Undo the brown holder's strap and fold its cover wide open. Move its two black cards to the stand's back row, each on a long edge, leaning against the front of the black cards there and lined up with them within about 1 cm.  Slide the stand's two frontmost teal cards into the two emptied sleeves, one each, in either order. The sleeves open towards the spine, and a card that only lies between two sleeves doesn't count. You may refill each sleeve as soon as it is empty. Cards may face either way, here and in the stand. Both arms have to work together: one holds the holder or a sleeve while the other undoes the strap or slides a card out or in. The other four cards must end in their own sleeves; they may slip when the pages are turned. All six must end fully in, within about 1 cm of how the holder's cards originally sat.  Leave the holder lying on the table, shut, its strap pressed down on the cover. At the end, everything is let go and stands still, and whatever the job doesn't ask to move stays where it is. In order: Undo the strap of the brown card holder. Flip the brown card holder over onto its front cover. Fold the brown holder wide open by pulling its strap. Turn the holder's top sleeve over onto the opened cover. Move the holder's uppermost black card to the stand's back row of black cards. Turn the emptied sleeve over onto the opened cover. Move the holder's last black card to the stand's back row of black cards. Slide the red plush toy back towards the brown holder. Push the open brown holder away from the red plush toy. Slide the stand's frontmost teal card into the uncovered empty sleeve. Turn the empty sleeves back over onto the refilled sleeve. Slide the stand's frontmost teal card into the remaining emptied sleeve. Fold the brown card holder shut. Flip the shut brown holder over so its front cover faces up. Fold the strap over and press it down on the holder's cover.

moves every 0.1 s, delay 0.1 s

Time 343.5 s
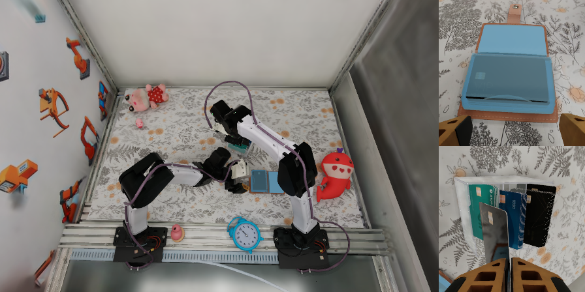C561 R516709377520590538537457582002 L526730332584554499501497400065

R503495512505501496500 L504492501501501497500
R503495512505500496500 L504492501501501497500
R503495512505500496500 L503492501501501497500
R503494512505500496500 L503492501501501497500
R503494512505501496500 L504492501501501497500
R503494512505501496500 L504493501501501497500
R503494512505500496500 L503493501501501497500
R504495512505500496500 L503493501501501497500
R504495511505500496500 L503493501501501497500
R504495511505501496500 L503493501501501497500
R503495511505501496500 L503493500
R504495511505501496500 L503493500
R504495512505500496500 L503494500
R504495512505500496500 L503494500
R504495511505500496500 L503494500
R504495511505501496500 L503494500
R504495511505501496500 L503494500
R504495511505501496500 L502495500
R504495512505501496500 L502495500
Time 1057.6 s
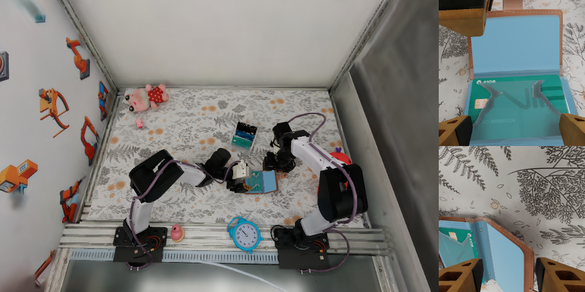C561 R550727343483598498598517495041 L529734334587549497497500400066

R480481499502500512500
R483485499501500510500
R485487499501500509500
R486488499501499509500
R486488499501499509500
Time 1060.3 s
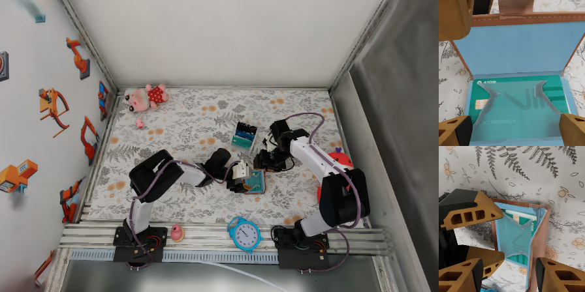C561 R537720341460592496592540497041 L529734334587549497497500400066

R514509507503502493493
R514511507504503493493
R515513506504502492493
R515514506503502492500
R516516506503502492494
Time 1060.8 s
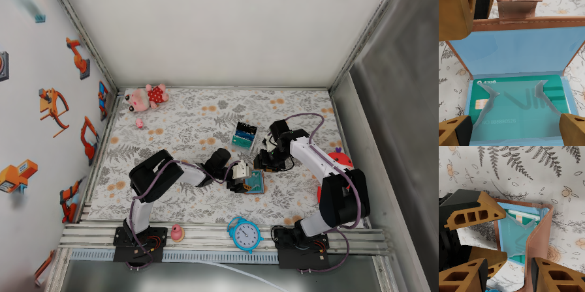C561 R536720341459591497591541496032 L529734334587549497497500400066

R516517506503502492495
R516518506503501492493
R516520506503501492494
R515520506503500493504
R515520505503499493500
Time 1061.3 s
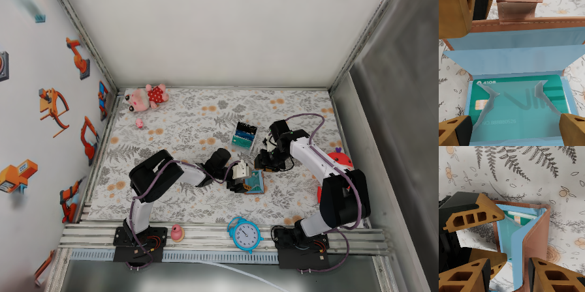C561 R536720341460592498592540494029 L529734334587549497497500400066

R514520505503499493500
R514520505503499493500
R514520505502499493500
R514520505502499493500
R514520505502499493500
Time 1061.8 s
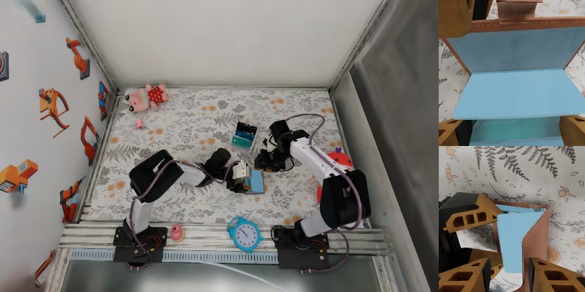C561 R536720341460592498592540493029 L529734334587549497497500400066

R514520505502499493500
R514520505502499493500
R514520505502498493500
R514520505502498493500
R514520505502498493500
R514520505502499493500
R500500500500500500500
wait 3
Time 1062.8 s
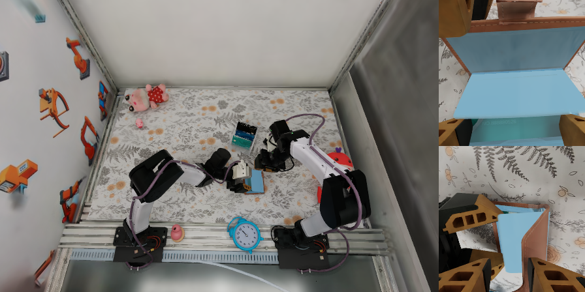C561 R537720341460592499592539492028 L529734334587549497497500400066

hold
R500500501500500500500
R500500500
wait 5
R502500501501499500514
R504501501502498500500
R509502502503498498496
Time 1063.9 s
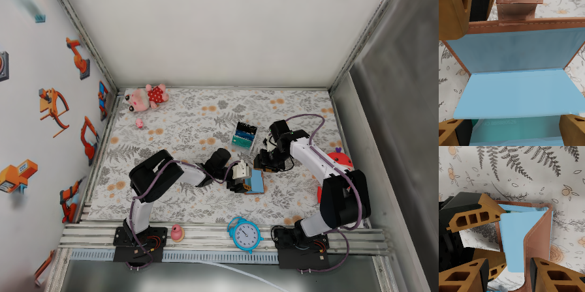C561 R534719341457590497590543492041 L529734334587549497497500400066

R516505505505499495489
R518508505504499493494
R518511504503500493500
R519514505503501492500
R520515505502501491500
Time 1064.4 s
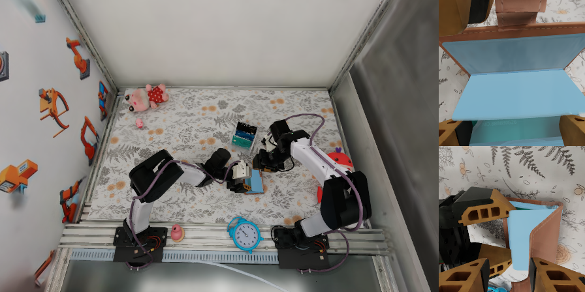C561 R534718341455589498589545496031 L529734334587549497497500400066

R521517505502502491500
R522518505501502491500
R521518504501502490500
R521518504501502490500
R521518503500502490500
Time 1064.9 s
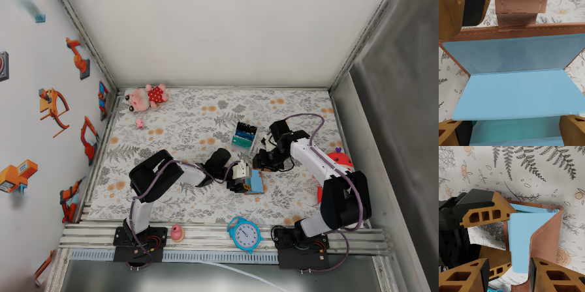C561 R534719341455589499589545497031 L529734334587549497497500400066

R522518503500502490500
R522518503500502490500
R522518503500502490500
R522518503500503490500
R522518503500503490500
R521517503500503490500
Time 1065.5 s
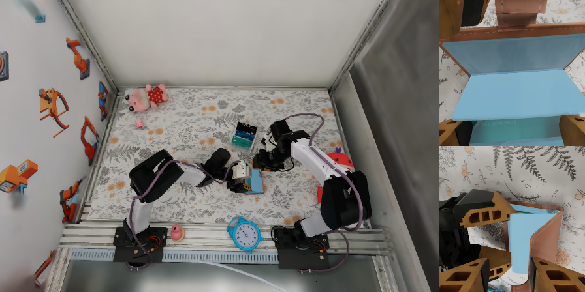C561 R534719341455589499589545498031 L529734334587549497497500400066

R521517503500503490500
R521517502500503490500
R521517502500503490500
R521517503500503490500
R500500500500500500500
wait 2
R506503503501501497500
R507503503501501496500
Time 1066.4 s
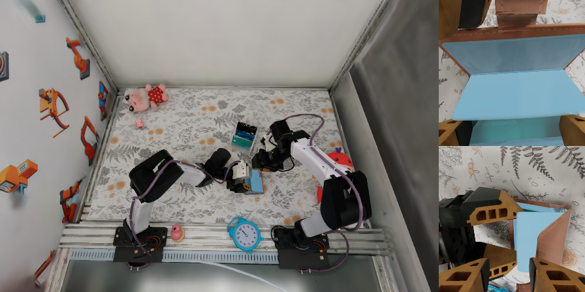C561 R533718341452588498588548498031 L529734334587549497497500400066

R507503503501501496500
R510504504502502495500
R513505506502503494500
R515506507502503493500
R517506508503504491500
R519507508503504490500
R520507508503504490500
R518507508503504491500
R518506508503504491500
R517506507502504492500
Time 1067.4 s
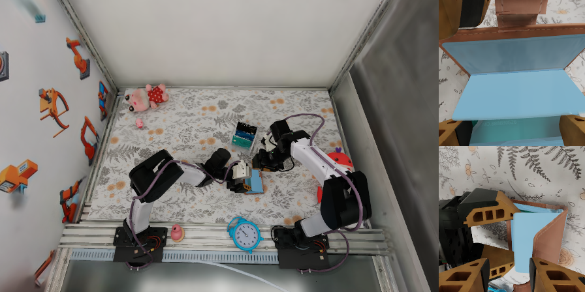C561 R533718341453588499588547498031 L529734334587549497497500400066

R517506507502504492500
R516506507502503492500
R516506507502503492500
R516505507502503492500
R516506507502503492500
R516506507502503492500
R516506507502503492500
R516506507502503492500
R516506507502503492500
R514505506502503493500
R510504504502502494500
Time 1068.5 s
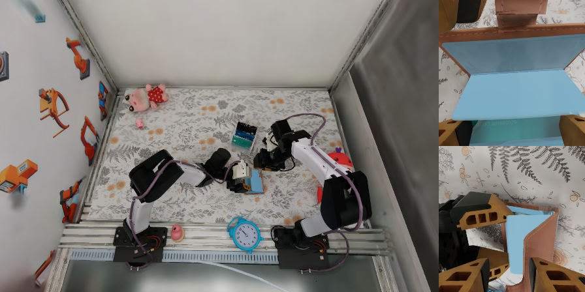C561 R536719342456590500590544496031 L529734334587549497497500400066

R506503502501501496500
R505502502
R504501501
R503501501
R503501501
R503501501
R503501501
R503501501
R503501501
R502501501
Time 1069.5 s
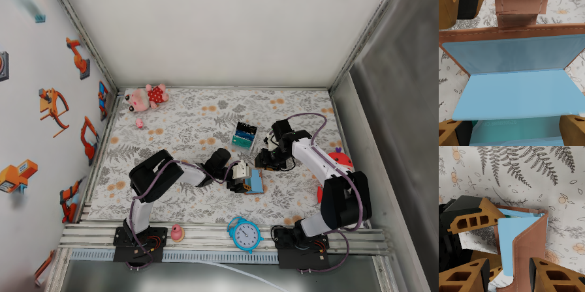C561 R537719343459591501591541496031 L529734334587549497497500400066

R502501501
hold
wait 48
R500503500
R501509500499499497500
R502512500498499496500
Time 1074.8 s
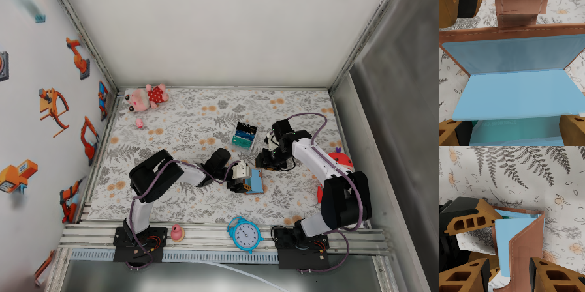C561 R538720343460592502591540496031 L529734334587549497497500400066

R502512500498499497500
R500508500
R499505500
R499504499
R499504499
R499504499
R499504499
R499504499
R499504499
R499504499
R499504499
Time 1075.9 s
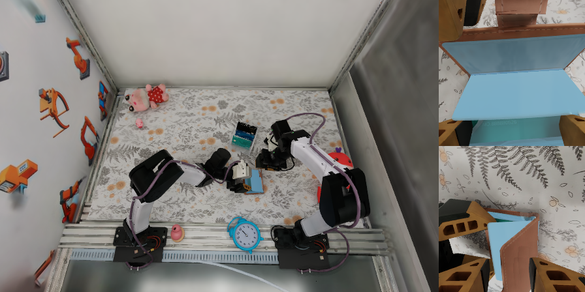C561 R538722343462592500592538496031 L529734334587549497497500400066

R500504498
R500502498
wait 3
R501500500
R502501499
R502501499500500500495
R502501499500500500495
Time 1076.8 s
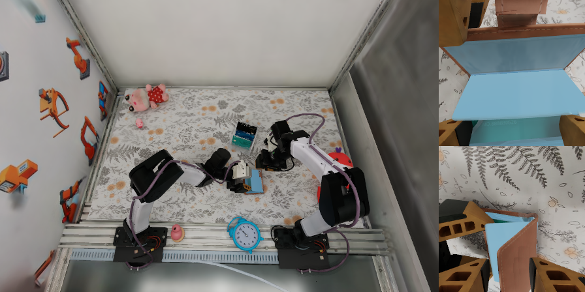C561 R539723343462593500593538496029 L529734334587549497497500400066

R503500500500500500493
R505499500
R506498500500501500495
R507498500
R505498500
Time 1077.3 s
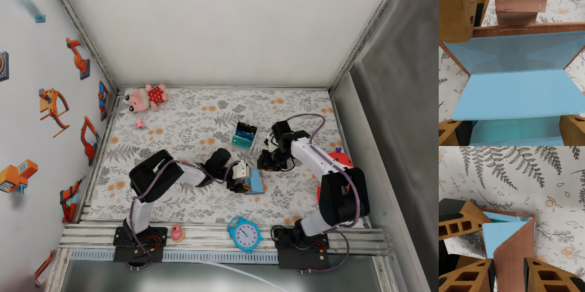C561 R540723343462593500593538496021 L529734334587549497497500400066

R504498500
R503498500
R503498500
R502498499
R502498499
R502498499
R502498499
R502498499
R501498499
R501498499
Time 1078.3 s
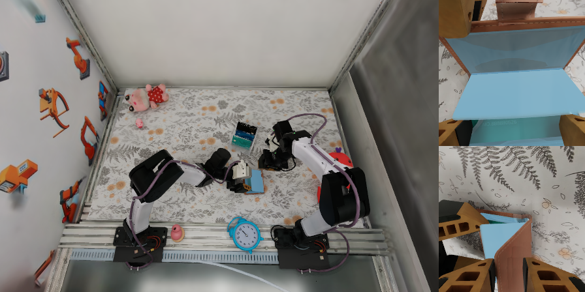C561 R541723344462593500593538496021 L529734334587549497497500400066

R501498499
R501498499
R501497499
R501497499
R500496498
R500495498
R502495498
R503496498
R504496498
R504495498
R505496497
R505495497
R503495497
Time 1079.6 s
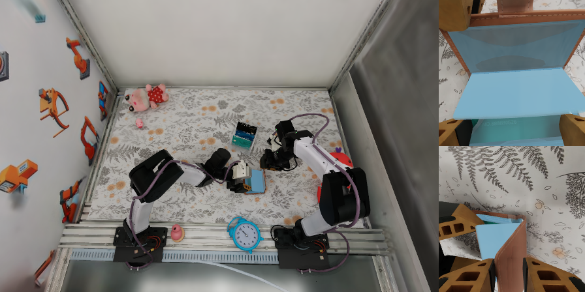C561 R542723344462593501593538495021 L529734334587549497497500400066

R501495497
R500495497
R500495497
R500495497
R500495497
R499495498
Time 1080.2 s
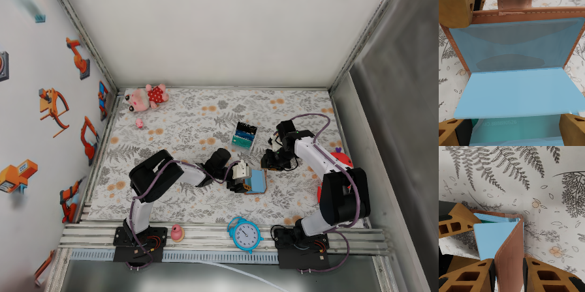C561 R543723343463593500593537496021 L529734334587549497497500400066

R499495499
R499496500
R499497501
R499497501
R499497501
R499497501
R499497501
R499497501
R499497501
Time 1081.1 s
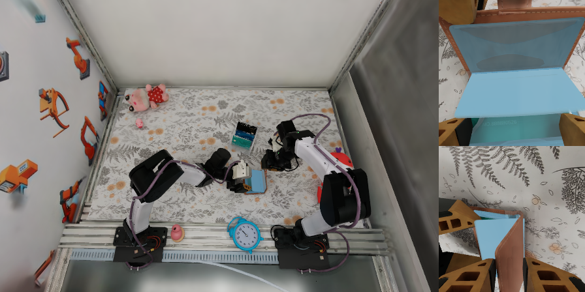C561 R543722343463593500593537496021 L529734334587549497497500400066

R499498501
hold
R499499501
R499499501
hold
R499499501
R499499501
R499499501
R499499501
hold
R499497501 L499499499
R499495500 L497497499499500501500
R499493500 L496496498
R499492501500500502500 L495495498499500502500
R499491501 L493493497
R499491501 L492492497498500502500
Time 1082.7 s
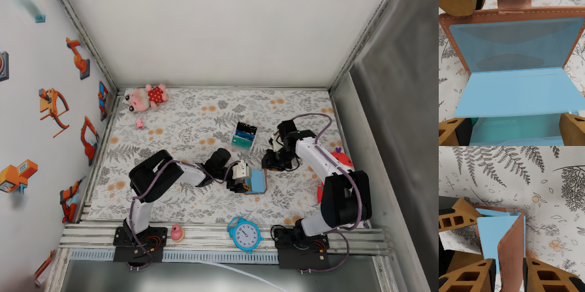C561 R543721343462593500593538495021 L528734334587550497497500400066

R501493500500499506492 L489490497498500500492
R504495500500499509492 L485487498498500499492
R507497500500499511491 L482485498499500497488
R506499498500498512495 L483482498499500495491
R501505495499498514500 L487476499500501492480
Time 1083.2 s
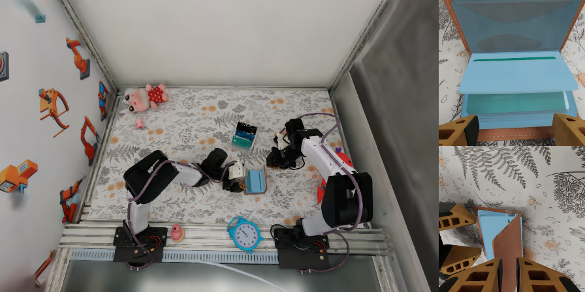C561 R547719345455589503589545495007 L521738333583555497500495400051

R497511492499497515500 L496463503503502487484
R494514492499497515500 L499460502504503485478
R493514497500497514500 L503458502504504484485
R493512500501498513500 L505456502505504483492
R494514501500498512493 L507454504506504482486
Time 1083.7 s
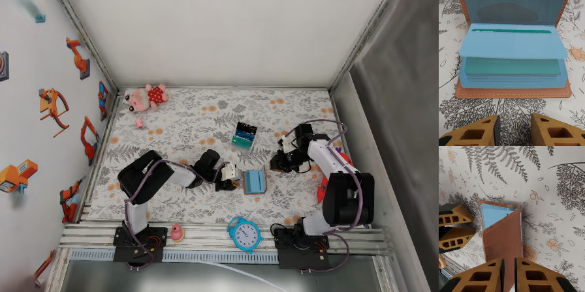C561 R548721342443582503582557495007 L515738332584555497501492400021

R494516499499498512493 L507452504507504481487
R494517499499498512500 L508450505507504480494
R494514499499498509500 L510451506507504481500
R494511499499499507500 L511453506507504483500
R494508500499499505500 L512456505508504484500
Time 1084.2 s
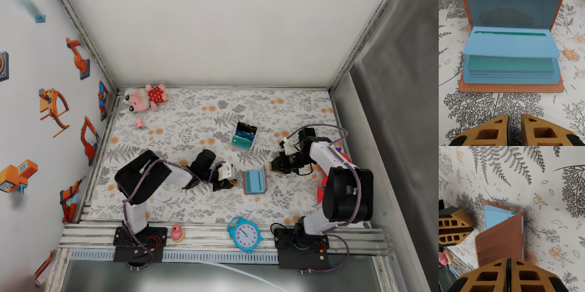C561 R547724342435576503576565497000 L514736332586551497501492400007

R495509498498499504500 L512457505507504485500
R496509498498499503500 L512458505507503485500
R496509498497499503500 L511459505507503486500
R496509498497500503500 L511459505507503486500
R496509498497500503500 L511459504507503486500
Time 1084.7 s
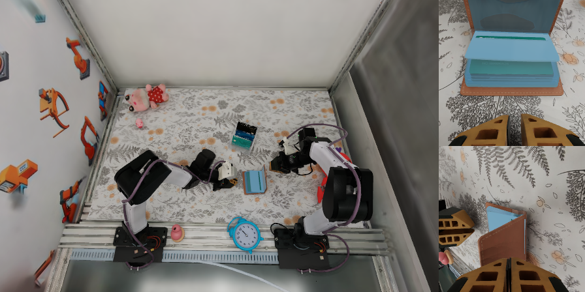C561 R547723343435576504576565498000 L514735332587550497501492400007

R496509498497500503500 L511459504507504486500
R497509497497500503500 L511459505507504486500
R497509497497500503500 L511459505508504486500
R496509497497500503500 L511459505508503486500
R496509497497500503500 L511460505508503486500
R496509497497500503500 L511460505508503486500
R496509497497500503500 L511460505507503486500
R500500500500500500500 L500500500500500500500
R500500500
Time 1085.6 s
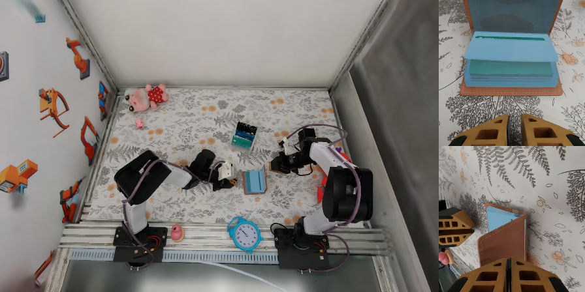C561 R547724342434575503575566498000 L514735332587550497501492400007

hold
L503493501502501497500
L506488502503501495500
L504491502502501496500
L502497501501500499500
L500500500500500500500
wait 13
R499503499499500501500 L503489502502501496500
R498505499498500502500 L506481503504502493500
R497507498497500503500 L508475503505503491500
R497507498497500503500 L508475503505503491500
R497507498497500503500 L510470504506503489500
R497507498497500502500 L511466504507503488500
R497507498497500502500 L512462505507504487500
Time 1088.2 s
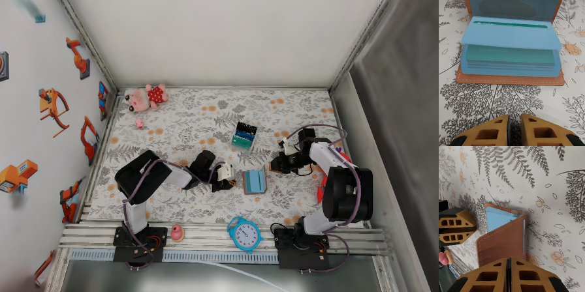C561 R547724343434575504575566498000 L513737332585553497503490401006

R497506497497500502500 L513460505508504486500
R497506497497500502500 L513457505508504485500
R497506497497500502500 L514455506509504484500
R497506497497500502500 L514455506509504484500
R498506496497500502500 L513457506508504485500
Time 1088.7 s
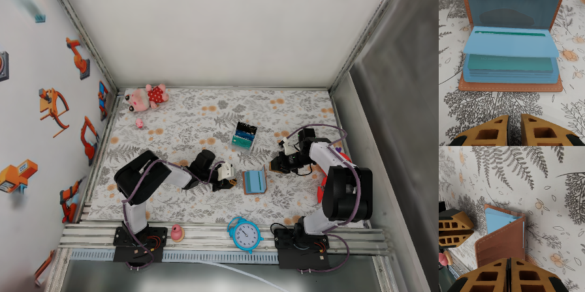C561 R547724343434575504575566498000 L514735332587550497501492400006

R498506496496500502500 L511460505507504486500
R498506496496500502500 L511461504507504487500
R497506496496500502500 L510462505507503488500
R497505496497500502500 L510463505507503488500
R497505496497500502500 L510464505507503488500
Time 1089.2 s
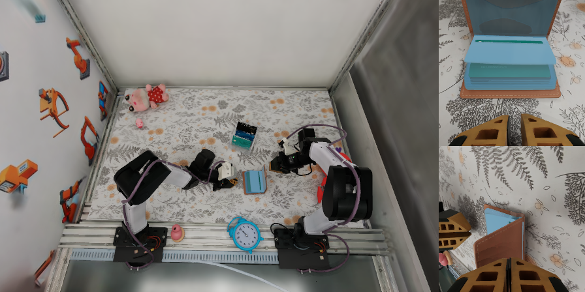C561 R547725343434575504575566498000 L514734332588548496500492400006

R498505496497500502500 L510465505506503488500
R498505496497500502500 L510465505506503488500
R497505496497500502500 L509465505506503489500
R497505496497500502500 L509465505506503489500
R497505496497500502500 L509465505506503489500
R498505496497500502500 L509465505506503489500
R498505496497500502500 L509465505506503489500
R497505496497500502500 L509465505506503489500
R497505496497500502500 L509469506506502490500
R497505496497500502500 L507479505504501492500
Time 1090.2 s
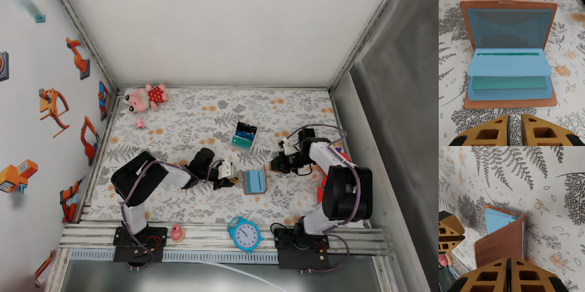C561 R547725343434575504575566498000 L515728332590543496498496400006

R498505496497500502500 L505489504502500496500
R498505496497500502500 L503493503
R497505496497500502500 L503495503
R497505496497500502500 L503495503
R497505496497500502500 L503495503
R498505496497500502500 L503495503
R498505496497500502500 L503495503
R497505496497500502500 L503495503
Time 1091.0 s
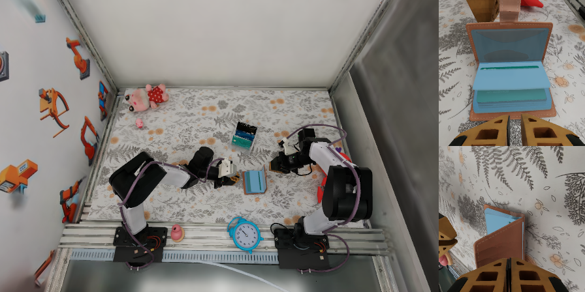C561 R547725343434575504575566498000 L516726332591541496497496400006

R497505496497500502500 L503495503
R497505496497500502500 L502496503
R498505496497500502500 L501498502
R497505496497500502500
R497505496497500502500
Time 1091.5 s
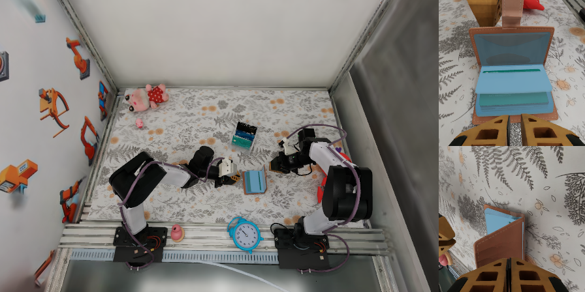C561 R547725343434575504575566498000 L517725333592540497498497400006

R497505496497500502500
R498505496497500502500
R498505496497500502500
R498505496497500502500
R497505496497500502500
R497504496497500502500
R497504496497500502500
R498502497498500502500
R498502497498500502500
R498502497498500502500
R497502496498500502500
R497502496498500502500
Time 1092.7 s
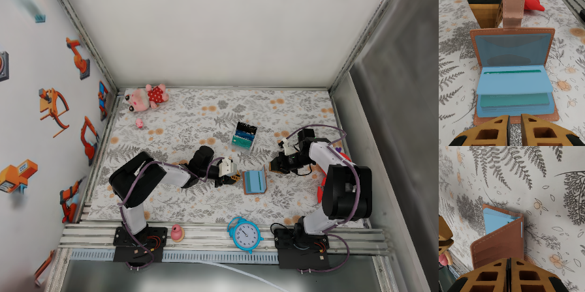C561 R547725343434575503575566497000 L517725333592539497498497400006

R498502497
R498502498
R498501498
R498501498
R499501498
R496502498 L503500499
R493502498 L505500500
R490502498 L508500500
R488502498 L509502499
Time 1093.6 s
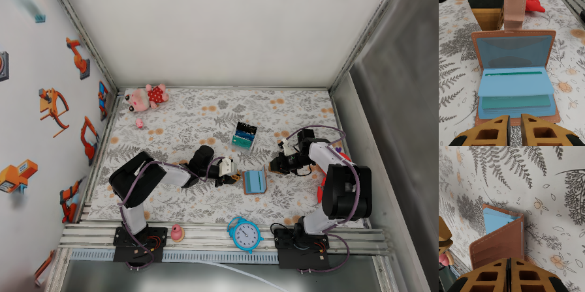C561 R546726343434575503575566496000 L518724334592538497498498400006

R487501498 L509505498
R489501499 L509508497
R489501499 L510510496
R489500500 L510512498498499503500
R489500499 L507514499498499503500
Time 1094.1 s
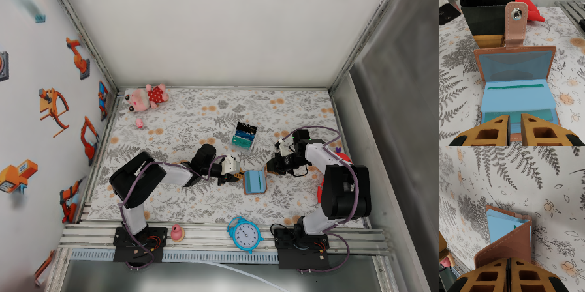C561 R543727342434575502575566496000 L521721334593536496496500400006

R489500500 L504516499498498504500
R490501499 L501517498498498504500
R490501500 L501516498498498504500
R490501500 L501516498498498504500
R490501500 L501516498498498504500
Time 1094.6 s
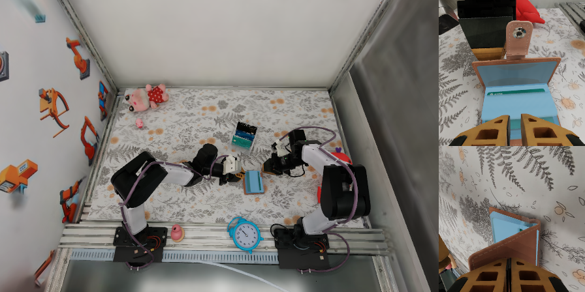C561 R540728342434575502575566495000 L521721334593536496496500400006

R490501499 L501516498498498504500
R491502499 L501516498498498504500
R493501500 L501516498497498504500
R495500500 L501516498497499504500
R496499500 L501516498498499504500
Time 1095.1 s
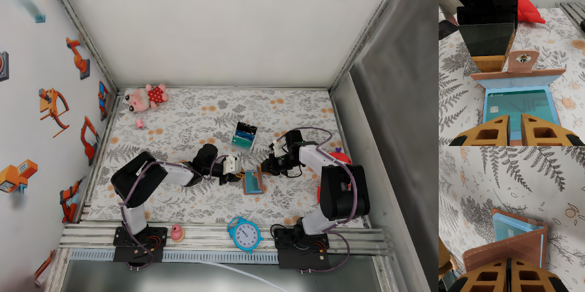C561 R538728342433575502574567495000 L522721334593536497497500400006

R497500499 L501516497498499504500
R497500499 L501517497498499504500
R497500499 L501517497498499504500
R497500498 L501517497498499504500
R497500498 L501517497498499504500
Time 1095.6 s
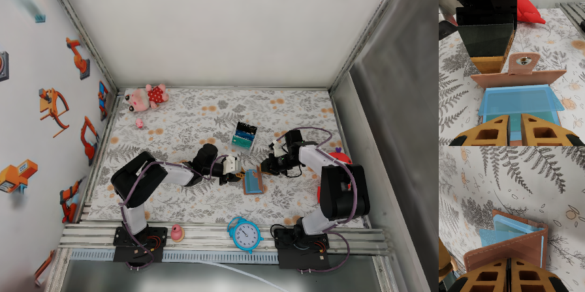C561 R537728343433575502574567495000 L522721334593536497497500400006

R497500498 L501517497498499504500
R497499498 L500514498498499503500
R497499499 L499508500
R498499499 L499503501
R498499499 L499502500
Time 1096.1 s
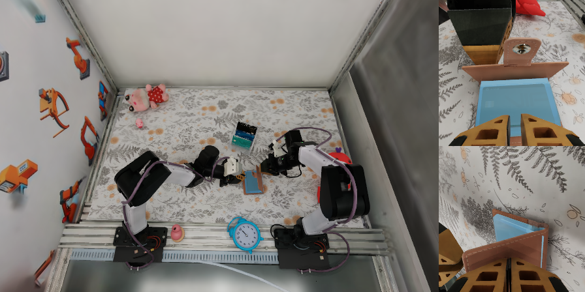C561 R537728342433575502574567495000 L522724334592538496497498400006

R498499499 L499502500
R498499499 L499502500
R498499499 L499502500
R498499499 L499502500
L499502500
L499503500
L499502500
L499502499
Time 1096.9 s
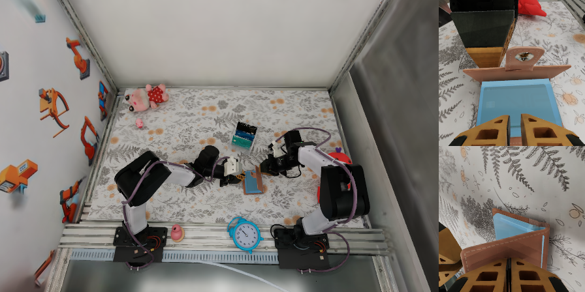C561 R537729342433575501574567495000 L522724334592538497497498400006

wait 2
R504496501
R509493502 L499502499
R513490502 L499502499
R516488503 L499502499
R520482509 L499502499
R523478515 L499502499
R525476518 L499502499
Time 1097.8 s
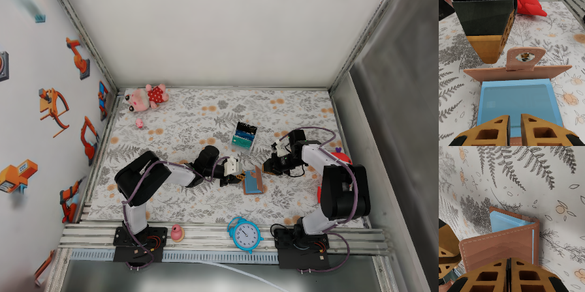C561 R542725344433574503574567495000 L522724334592538497497498400006

R525480516 L499502499
R525485512496497500500 L499502499
R524487510495497501500
R525486509495497501500
R525485509495498501500
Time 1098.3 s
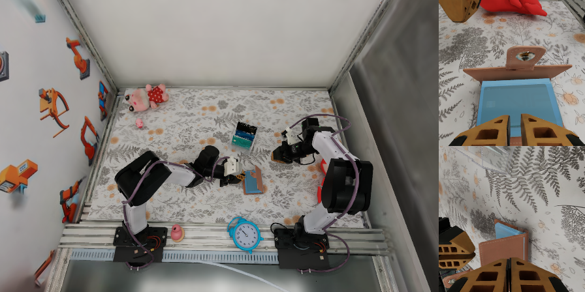C561 R551717353433574506574567498000 L522725334592538497497498400006

R517491503495498501500
R510497498495498501500
R505501493494498501500
R505502495495499501500
R505502497495499500500
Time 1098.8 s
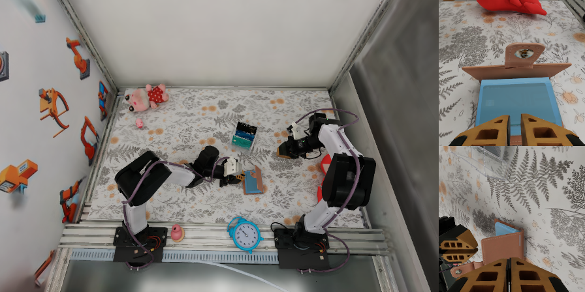C561 R554714354433574504574567498000 L522725334592539497497498400006

R505502498496500500500
R505502499496500500500
R505502499496500500500
R505502499496500500500
R505502499496500500500
R505502499496500500500
R505502499496500500500
R505502499497500500500
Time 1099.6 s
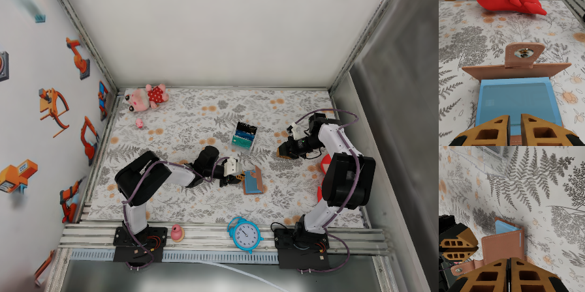C561 R554714354433574503574567497000 L522725334592539497497498400006

R504501499
R502500499
hold
hold
hold
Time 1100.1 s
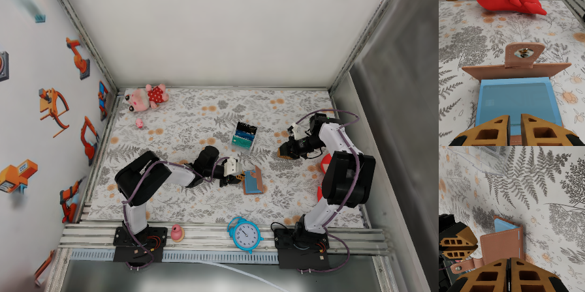C561 R555715354432574502574568496000 L522725334592539497497498400006

hold
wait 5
L509499500
L519499500
L528498501
L534493505
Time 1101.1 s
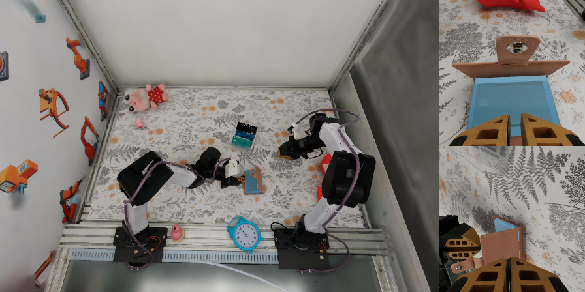C561 R555715354432574502574568496000 L525727331591540495496496400006

L530490508502498499500
L523491508
L519493507
L518495506
L518496506
